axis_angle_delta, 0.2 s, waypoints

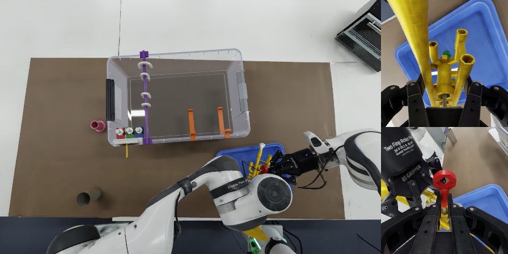R 379 -280 220, -38 84 -40, 81 9 -58, 12. L 318 -262 172, -15 -25 -96, 32 90 -29, 57. Camera 460 4 891, 13 -1 -99, 1 -100 1

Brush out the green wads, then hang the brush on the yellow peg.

right position: -0.8 -0.1 -0.9; rotation: -0.49 -0.52 -0.70 0.4; gripper: 0.0
left position: 0.0 0.0 0.0; rotation: -0.86 0.49 -0.12 0.1; gripper: 1.6
